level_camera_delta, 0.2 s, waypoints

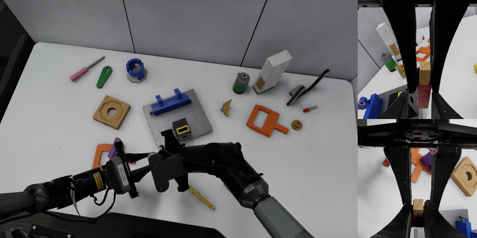R -53 670 163, -62 77 16, -28 -40 87, 11. L -70 694 173, 88 25 41, 29 41 -87, 22. Camera 870, 0 92 38, 100 0 0

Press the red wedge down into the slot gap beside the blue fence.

R502497500501501500489 L492488485504508501513
